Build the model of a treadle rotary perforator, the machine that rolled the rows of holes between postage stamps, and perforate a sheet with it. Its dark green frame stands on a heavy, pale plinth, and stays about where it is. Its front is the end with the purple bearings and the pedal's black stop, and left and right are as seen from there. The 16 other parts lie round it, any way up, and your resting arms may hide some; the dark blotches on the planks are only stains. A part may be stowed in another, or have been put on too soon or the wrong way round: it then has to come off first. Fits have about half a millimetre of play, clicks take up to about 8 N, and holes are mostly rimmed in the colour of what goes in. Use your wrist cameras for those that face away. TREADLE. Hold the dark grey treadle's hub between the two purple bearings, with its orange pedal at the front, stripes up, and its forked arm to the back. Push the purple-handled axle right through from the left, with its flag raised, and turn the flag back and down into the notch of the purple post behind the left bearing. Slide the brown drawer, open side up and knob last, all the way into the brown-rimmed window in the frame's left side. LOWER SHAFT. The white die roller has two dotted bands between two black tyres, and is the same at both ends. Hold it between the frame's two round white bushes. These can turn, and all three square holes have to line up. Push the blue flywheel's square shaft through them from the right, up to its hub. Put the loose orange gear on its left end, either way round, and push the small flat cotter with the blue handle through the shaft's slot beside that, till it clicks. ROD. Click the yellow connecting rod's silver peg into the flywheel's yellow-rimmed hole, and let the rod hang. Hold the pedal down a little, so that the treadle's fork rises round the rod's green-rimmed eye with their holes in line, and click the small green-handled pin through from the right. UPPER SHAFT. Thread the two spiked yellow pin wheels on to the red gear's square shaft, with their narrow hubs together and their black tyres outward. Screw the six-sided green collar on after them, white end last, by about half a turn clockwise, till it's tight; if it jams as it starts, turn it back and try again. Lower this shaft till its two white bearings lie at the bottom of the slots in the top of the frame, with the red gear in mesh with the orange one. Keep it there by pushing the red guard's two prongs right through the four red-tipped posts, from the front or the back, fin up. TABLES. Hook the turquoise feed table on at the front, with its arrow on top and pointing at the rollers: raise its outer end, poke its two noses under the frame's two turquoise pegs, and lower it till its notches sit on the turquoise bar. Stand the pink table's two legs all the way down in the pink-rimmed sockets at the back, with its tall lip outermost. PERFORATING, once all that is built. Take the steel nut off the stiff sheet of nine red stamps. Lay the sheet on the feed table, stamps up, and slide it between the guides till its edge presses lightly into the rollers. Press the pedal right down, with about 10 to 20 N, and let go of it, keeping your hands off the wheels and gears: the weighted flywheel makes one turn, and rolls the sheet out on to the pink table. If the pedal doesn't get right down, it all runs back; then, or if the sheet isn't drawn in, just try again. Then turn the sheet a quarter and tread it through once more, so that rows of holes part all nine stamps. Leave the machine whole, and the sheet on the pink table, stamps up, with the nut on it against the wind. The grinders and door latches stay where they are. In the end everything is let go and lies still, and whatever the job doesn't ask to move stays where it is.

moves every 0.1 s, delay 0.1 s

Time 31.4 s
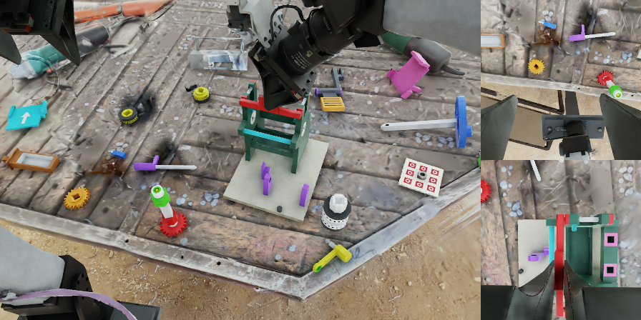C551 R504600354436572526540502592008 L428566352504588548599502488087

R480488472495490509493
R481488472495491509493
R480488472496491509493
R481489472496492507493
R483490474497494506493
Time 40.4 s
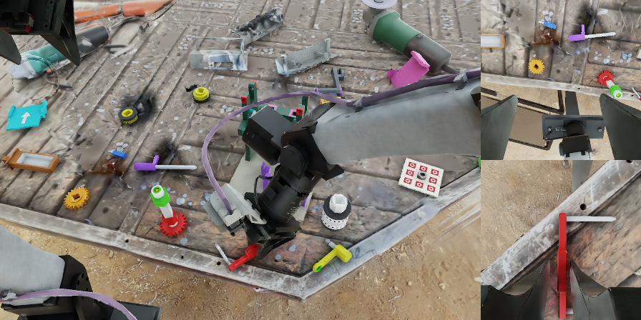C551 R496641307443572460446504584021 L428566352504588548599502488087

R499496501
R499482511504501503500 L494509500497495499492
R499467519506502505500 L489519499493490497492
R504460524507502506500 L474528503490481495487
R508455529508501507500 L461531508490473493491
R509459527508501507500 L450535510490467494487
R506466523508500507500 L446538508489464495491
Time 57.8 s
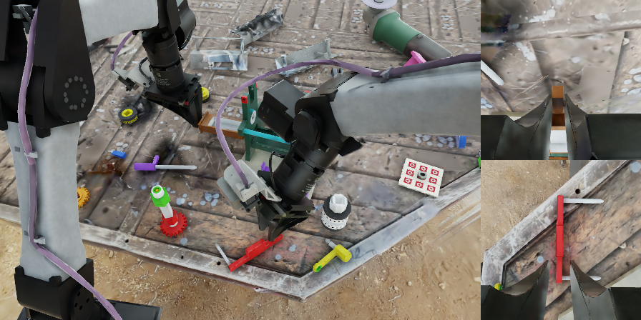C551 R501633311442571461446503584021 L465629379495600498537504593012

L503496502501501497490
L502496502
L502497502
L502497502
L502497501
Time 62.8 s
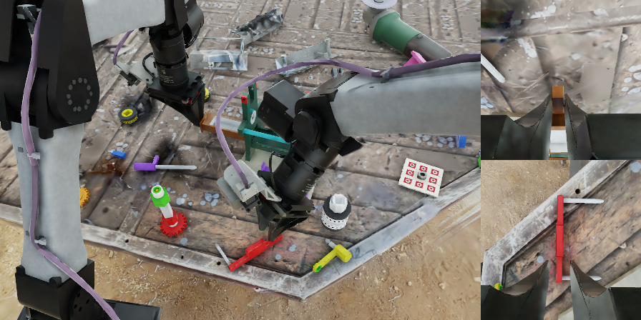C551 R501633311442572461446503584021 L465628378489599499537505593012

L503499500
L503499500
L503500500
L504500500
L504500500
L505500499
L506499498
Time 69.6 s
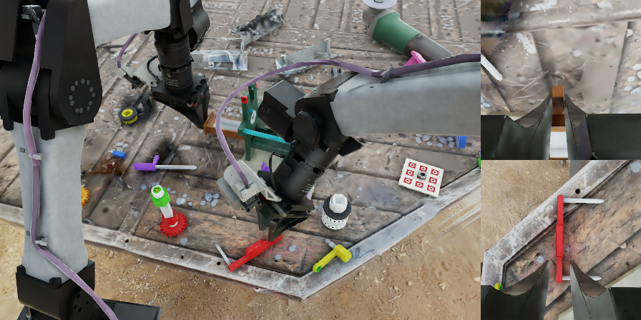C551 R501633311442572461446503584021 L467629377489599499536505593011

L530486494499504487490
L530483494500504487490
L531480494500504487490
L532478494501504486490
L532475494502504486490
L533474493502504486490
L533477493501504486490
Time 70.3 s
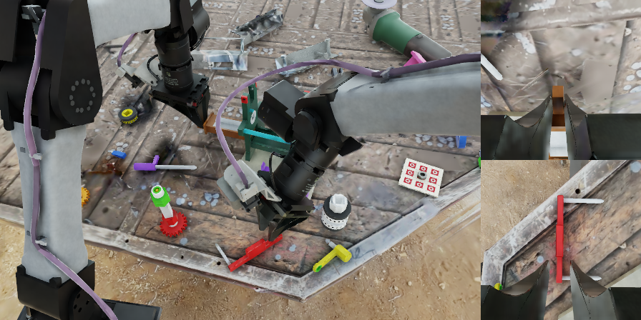C551 R501633311442572461446503584021 L467628377489599499537505593011

L532480493500504487490
L532483493500504487490
L532486492499503487490
L532489492498503487490
L532490492498503487490
L532490492498503487490
L532490491498503487490
L532490492498503487490
L532490491498503487490
L532490491498503487490
L532490491498503488490
L532490491498503487490
L532490492498503487490
L509500492497501496490
L486509493497498504490
L495504496498500501514
L504498499500501499512
L498487502503500500510
L487476508506498504500
L484472509504500503500
L488470509502502501500
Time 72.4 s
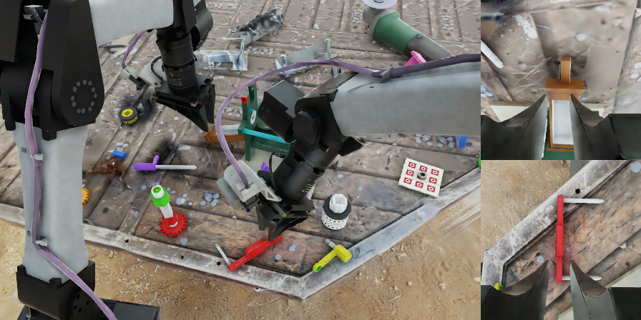C551 R501633311442572461446503584021 L471627375493600496538506592023

L488463510500507495492
L485459510498512490492
L482469514497518483491
L482482515496524477500
L483492513498527472495
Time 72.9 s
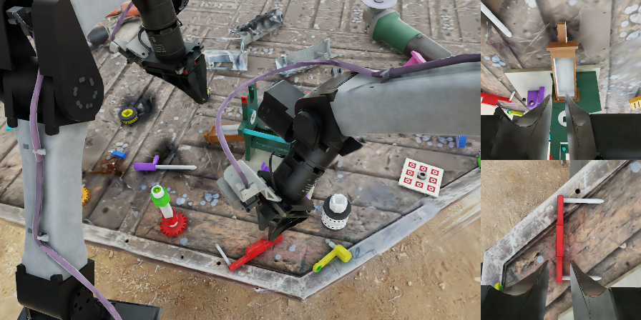C551 R501633311442572461446503584021 L470610377508599491549503587012

L485496510502529469500
L486500506507528467500
L487504504510527465500
L488509502514524465492
L487515503517522465492
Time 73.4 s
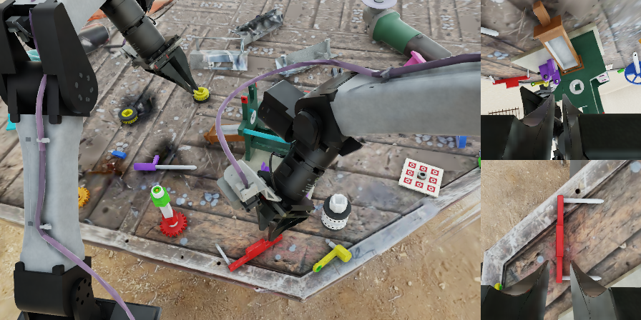C551 R501633311442572461446503584021 L467609380546587485569475568004

L487518502520519465500
L487517503524517465500
L487523502527513467500
L487528503530510468500
L487537501529507470500
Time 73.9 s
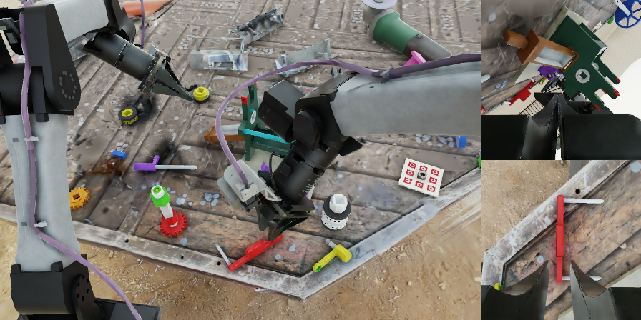C551 R501633311442572461446503584021 L465616382579561493558429541000

L487542501529504472500
L489546498524502479500
L491544495518500484500
L498521495512500491500
L503502496508500495500
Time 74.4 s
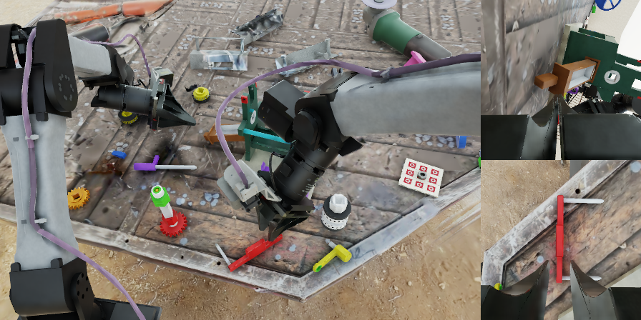C551 R501633311442572461446503584021 L464632382594534504533406511000

L502495498505500499500
L500494498503499500500
L498493499503499501500
L496492499
L495491500502499503500
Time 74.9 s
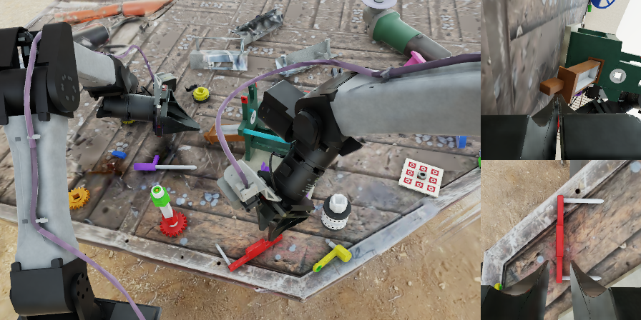C551 R501633311442572461446503584021 L466634381596529505528404508000

L495492500503499503500
L495492501503499503500
L495493501503499503500
L496496501502499503500
L497500500
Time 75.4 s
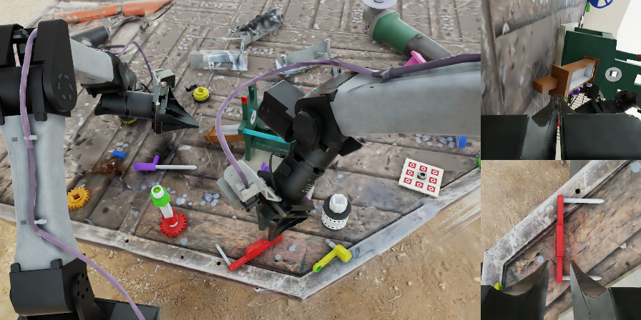C551 R501633311442572461446503584021 L466631381595529506529404506000

L497503500
L498503500
L498502500
L498501500
hold
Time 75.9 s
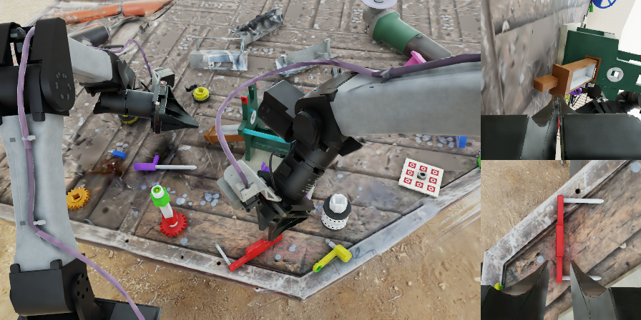C551 R501633311442572461446503584021 L466632381595531506531405506000

hold
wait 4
L502500500
L503500499
L506499498
L509497497
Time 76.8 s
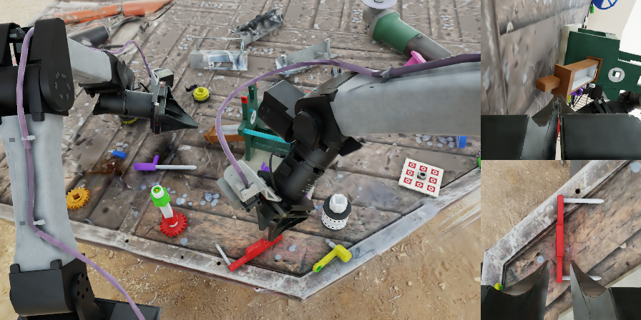C551 R501633311442572461446503584021 L465632381595531507531405505000

L511493496
L510492497
L511492496
L513493495
L515493494
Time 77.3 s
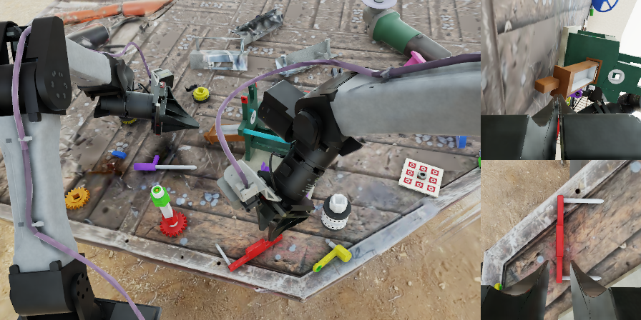C551 R501633311442572461446503584021 L466632381595531508531405506000

L514492495
L514492495
L514492495
L514492494
L514492494
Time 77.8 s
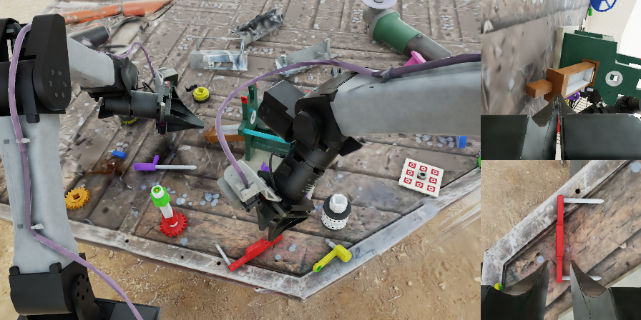C551 R501633311442572461446503584021 L469631380595531508531405505000

L514493494
L514494495
L514494494
L513495494
L514495494
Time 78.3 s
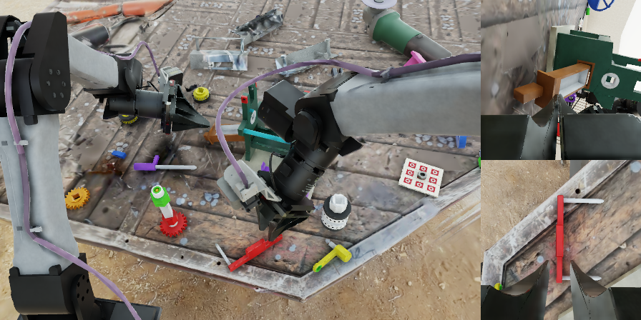C551 R501633311442572461446503584021 L472629379595531508530405505000

L514496495
L515496494
L514497494
L513497494
L513497494
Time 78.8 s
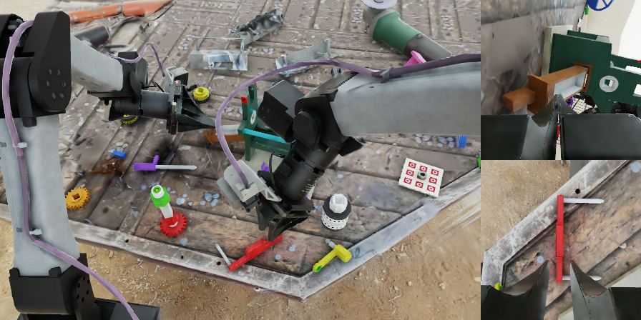C551 R501633311442572461446503584021 L476629377595531508530405505000

L514497494
L514497494
L514497494
L514497494
L514497494
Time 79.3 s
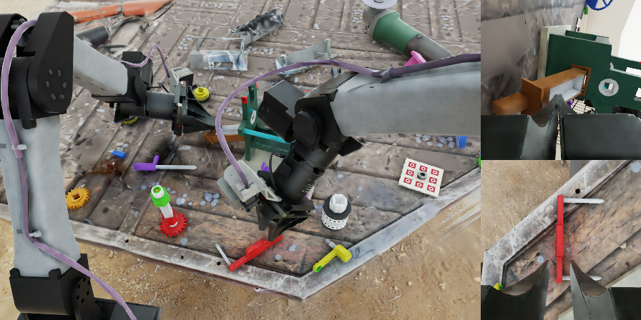C551 R501633311442572461446503584021 L479628376595531508530405505000

L513497494
L513498494
L513498494499501500500
L514498494
L513497494
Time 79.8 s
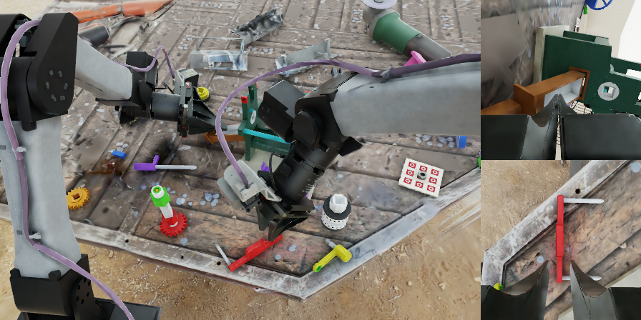C551 R501633311442572461446503584021 L482628375595530508530405505000

L513497493498502500500
L512497493498502500500
L512497493
L511497493499503499500
L510496494499503499500
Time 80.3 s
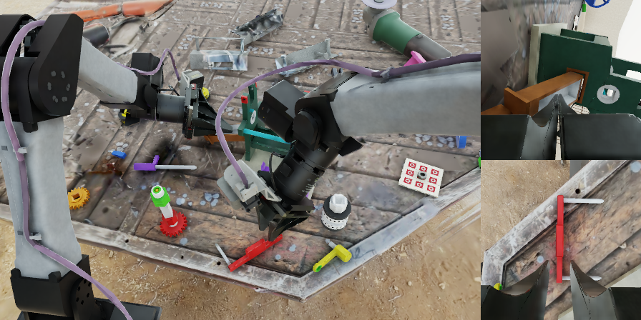C551 R501633311442572461446503584021 L485628373595530507529405506000

L508497495
L507497496
L507497496
L507497496
L507497496
L506497497
L503497498
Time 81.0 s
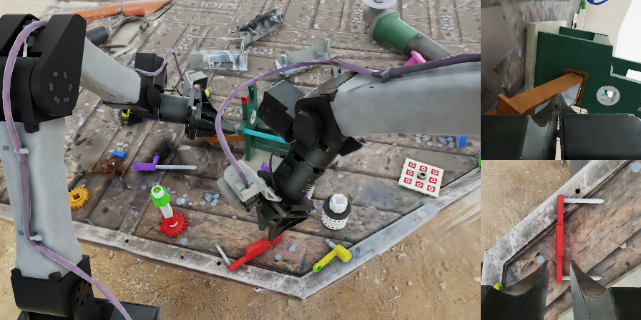C551 R501633311442572461446503584021 L486628372595530505529405507000

L502498499
L501498500
hold
hold
hold
L496492507503499500500
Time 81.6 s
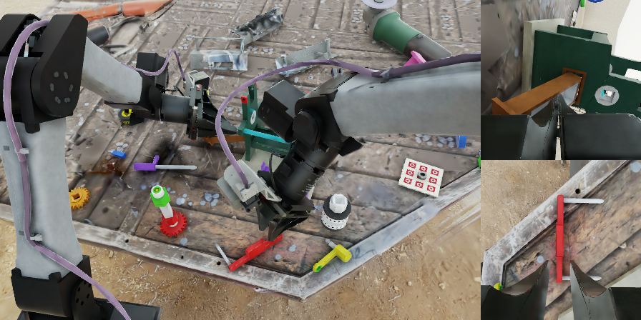C551 R501633311442572461446503584021 L487627372596529504529404506000

L492485513505498500500
L488480515504497502514
L486477515504496505508
L481475516497491510514
L478474517490487514507
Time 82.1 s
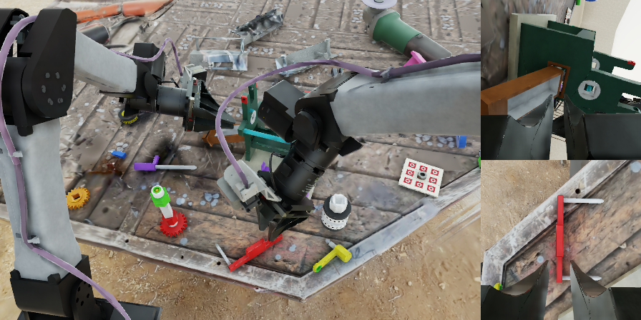C551 R501633311442572461446503584021 L486621372595532503531406513010

L477466516485483517517
L477459516482481519512
L475469517479478522517
L474483520477476525511
L472512520471474528508
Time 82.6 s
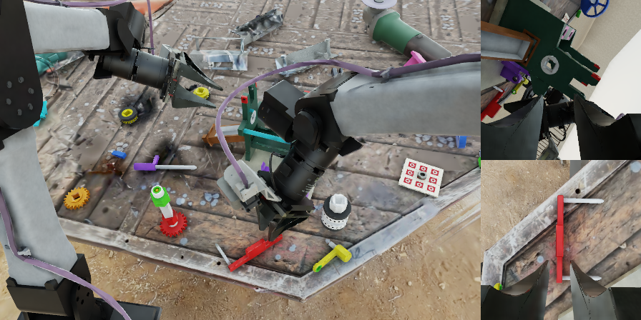C551 R501633311442572461446503584021 L480605372585552507545422543035

L470533520467473530500
L472544519468473531500
L475553519468474532500
L475559516470474532500
L475560516474475532500
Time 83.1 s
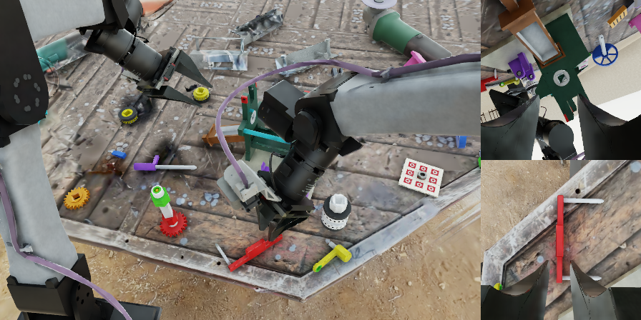C551 R501633311442572461446503584021 L472610376561579502547463580039

L480559509479481526500
L485559503483485521500
L488548501488490515500
L492539498491494510500
L492533498493496507500
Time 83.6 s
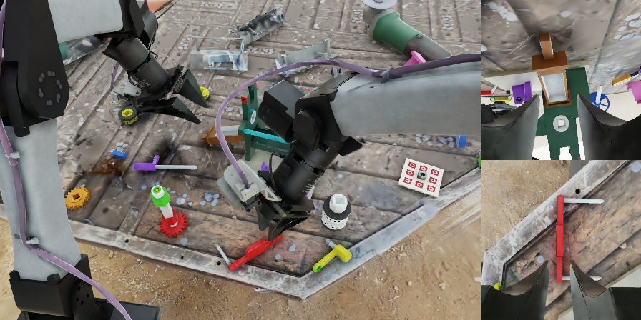C551 R501633311442572461446503584021 L468623378541591494536489593039

L493530497493498506500
L493528496493498506500
L493527496494499505500
L493526496494499505500
L494526496494499505500
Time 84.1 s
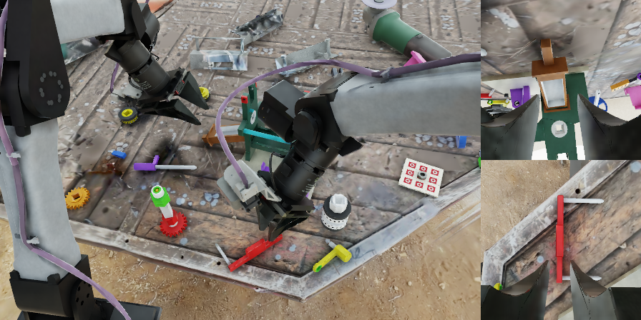C551 R501633311442572461446503584021 L468625378540592494535491593039

L495522497495499504500
L496513498497499503500
L498505500
hold
hold
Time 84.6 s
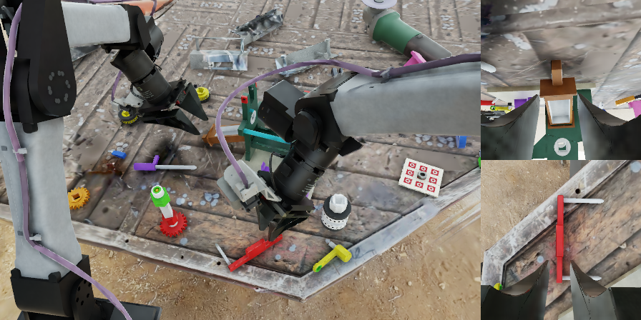C551 R501633311442572461446503584021 L467631377536593490534497594039

hold
hold
L501503500
L502506499
L505514497498500500500
L508520496497500500500
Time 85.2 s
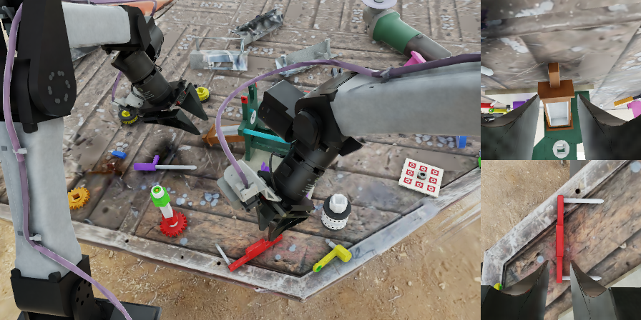C551 R501633311442572461446503584021 L467632377536593491534496594039

L509522495497500500500
L508520494497500500500
L506513496
L504508497
L502503498
